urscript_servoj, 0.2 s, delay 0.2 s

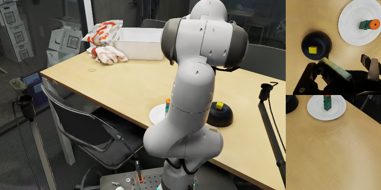R joints -9 -9 -16 -127 -4 119 9, 450 -216 213, -1 0 -100, 54 84 0, 84. Camera -515 197 842, 81 -11 -57, -13 -99 -1
servoj([-0.1577, -0.1530, -0.2755, -2.2170, -0.0652, 2.0740, 0.1629])
rq_move(11)

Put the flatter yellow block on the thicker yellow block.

halt
